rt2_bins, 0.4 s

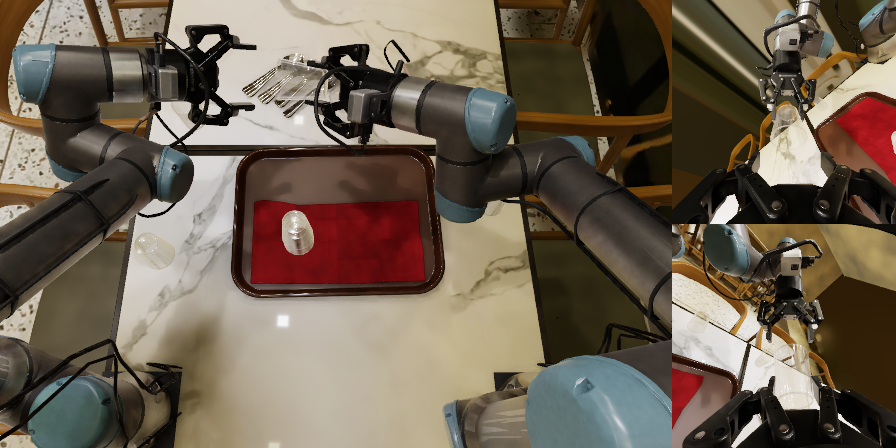R 505 30 338, 50 77 -40, 70 -8 71, 55. L 514 127 341, 30 -86 -41, -70 9 -70, 87. Camera 25 -6 978, 35 0 -94, 0 -100 0

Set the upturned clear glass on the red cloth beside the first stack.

0 116 129 87 85 119 129 214 128 128 128 128 128 128 0
